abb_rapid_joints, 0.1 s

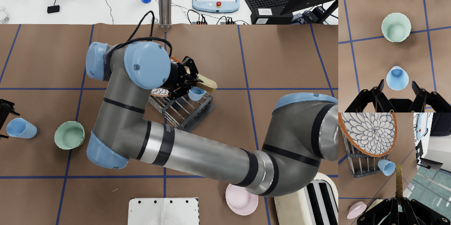R joints 28 -18 81 -156 78 23, 471 -114 284, 15 -78 -60, 62 -40 68, 10. L joints -54 -79 -108 -116 -125 51, 394 578 102, 0 0 -100, -98 18 0, 88. Camera 188 -17 791, 35 -1 -94, -1 -100 1
T_ROB_R: MoveAbsJ [28.1,-18.0,81.2,-155.5,78.1,23.2], vmax, fine, tool0;
T_ROB_R: g_MoveTo 9.9;
T_ROB_L: MoveAbsJ [-53.8,-79.1,-108.4,-115.9,-125.1,51.4], vmax, fine, tool0;
T_ROB_L: g_MoveTo 87.6;

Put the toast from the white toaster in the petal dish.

T_ROB_R: MoveAbsJ [25.7,-12.7,66.0,-142.7,64.9,23.9], vmax, fine, tool0;
T_ROB_R: g_MoveTo 10.3;
